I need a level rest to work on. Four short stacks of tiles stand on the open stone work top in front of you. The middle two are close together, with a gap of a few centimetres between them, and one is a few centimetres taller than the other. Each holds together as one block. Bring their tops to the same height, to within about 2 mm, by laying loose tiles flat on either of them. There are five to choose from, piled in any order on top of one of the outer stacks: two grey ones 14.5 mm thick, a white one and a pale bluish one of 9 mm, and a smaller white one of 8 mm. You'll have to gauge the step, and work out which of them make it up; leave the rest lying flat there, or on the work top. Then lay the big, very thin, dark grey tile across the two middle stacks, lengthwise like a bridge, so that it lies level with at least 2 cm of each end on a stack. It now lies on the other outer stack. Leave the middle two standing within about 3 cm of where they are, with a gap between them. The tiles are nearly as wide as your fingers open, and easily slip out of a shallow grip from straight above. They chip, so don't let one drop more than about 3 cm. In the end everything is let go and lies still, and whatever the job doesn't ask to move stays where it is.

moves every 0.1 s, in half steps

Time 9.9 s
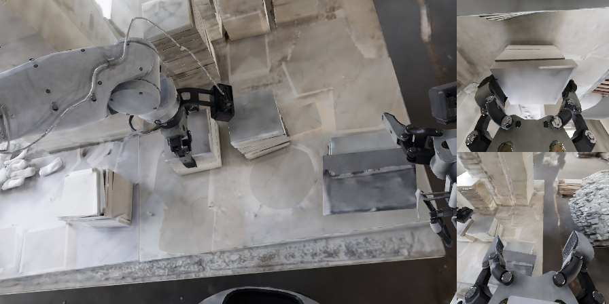C564 R539622315483527595598501517121e521648197 L435666328500600500512500401115e384561285

L498512506
L498512502
L500508500
L498504502e510496499
L500504502
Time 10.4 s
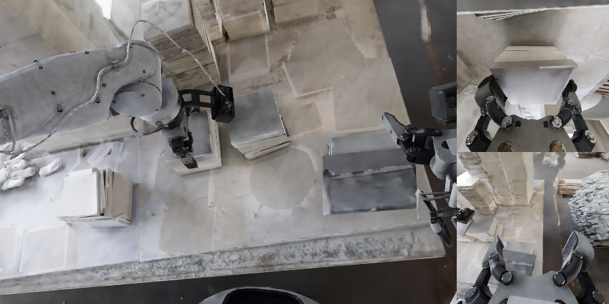C564 R539622315483527595598501517121e521648197 L435668328500600500512500401115e385561285

L498500504
hold
hold
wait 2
L500500500500498500514
L500500500500498500506
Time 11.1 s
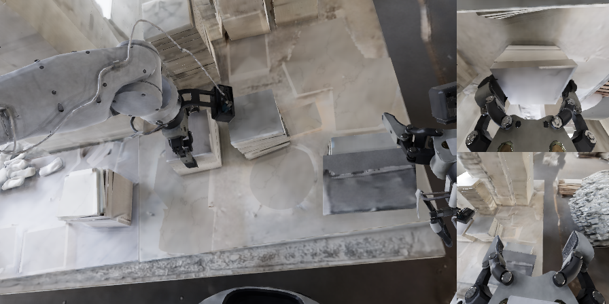C564 R539622315483527595598501517121e521648197 L435668329500600500513500401117e386561285

L500500500500500500505
hold
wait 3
L500482498
L500460498
L496432500
